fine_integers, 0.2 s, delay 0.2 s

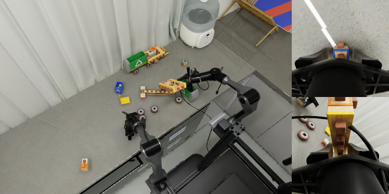R 367 -139 227, 55 79 -26, 60 -16 79, 31. L 357 274 23, 7 11 -99, 85 -52 0, 55. Camera -135 486 1302, 43 -30 -85, -58 -81 0
36717,-13923,22687,-14346,-20337,-19070,3081,35672,27429,2275,-26826,-14992,-1710,5544

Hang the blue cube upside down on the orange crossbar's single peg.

36716,-13925,22682,-14350,-20345,-19054,0,35676,27440,2293,-26821,-15008,-1716,1270
